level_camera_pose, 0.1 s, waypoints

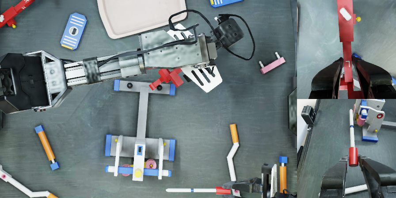R 194 767 -188, -87 49 4, -1 -11 99, 15. L 97 777 107, 4 100 4, 60 1 -80, 14. Camera 871, 2 100 3, 100 -2 0
R548692203413549504499489599015 L524694277504600504560501420014

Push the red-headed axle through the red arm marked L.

R552688212413548507500485599000 L525689271506600505572500431001
